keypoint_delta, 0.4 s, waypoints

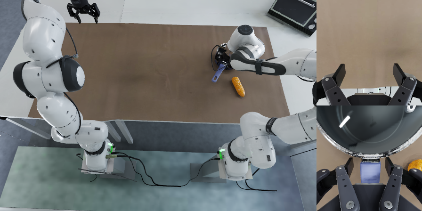R 407 1014 752, -1 99 14, 84 8 -54, 66. L -376 733 826, 3 100 -3, 100 -3 -5, 88. Camera 1077, -1 91 42, 100 1 0

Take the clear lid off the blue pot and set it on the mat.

R505432502481499512513503480
